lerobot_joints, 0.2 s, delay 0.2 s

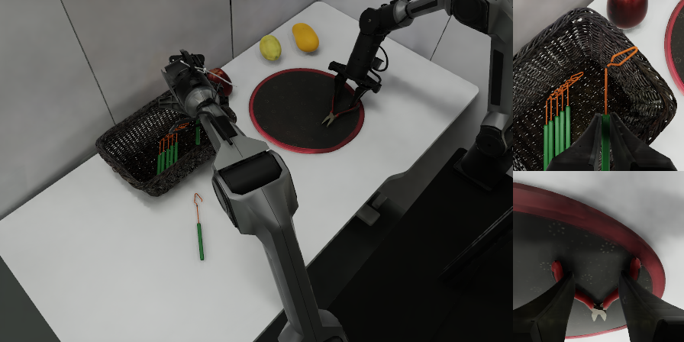R joints -3 118 -69 23 52 66, 354 -262 20, -5 34 -94, -99 -11 1, 43. L joints -17 127 -116 -9 60 31, 511 103 137, 32 -29 -90, -67 -74 0, 7. Camera -14 451 839, 38 -39 -84, -71 -71 1
{"right_j1.pos": -3.1, "right_j2.pos": 117.6, "right_j3.pos": -69.5, "right_j4.pos": 23.3, "right_j5.pos": 52.2, "right_j6.pos": 65.7, "right_grip.pos": 43, "left_j1.pos": -17.1, "left_j2.pos": 127.5, "left_j3.pos": -116.1, "left_j4.pos": -8.6, "left_j5.pos": 59.8, "left_j6.pos": 31.4, "left_grip.pos": 7}

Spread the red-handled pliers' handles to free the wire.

{"right_j1.pos": -3.1, "right_j2.pos": 117.7, "right_j3.pos": -69.5, "right_j4.pos": 23.3, "right_j5.pos": 52.1, "right_j6.pos": 65.7, "right_grip.pos": 30, "left_j1.pos": -10.6, "left_j2.pos": 140.6, "left_j3.pos": -134.6, "left_j4.pos": -13.4, "left_j5.pos": 67.0, "left_j6.pos": 41.8, "left_grip.pos": 0}
